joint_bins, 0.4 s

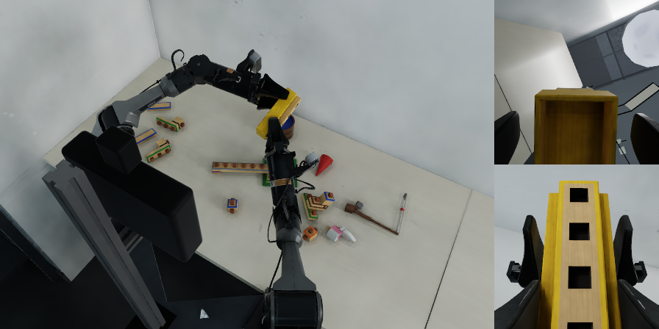R joints 32 59 -33 -10 -50 97, 263 -100 444, 67 58 46, 39 24 -89, 52. L joints -31 101 -111 -65 52 -2, 324 -87 476, 20 -97 -16, -41 -23 88, 79. Camera -346 -411 1176, 51 33 -79, 53 -85 -1

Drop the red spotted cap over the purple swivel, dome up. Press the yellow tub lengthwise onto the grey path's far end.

128 128 128 128 128 128 29 125 131 125 130 126 127 191
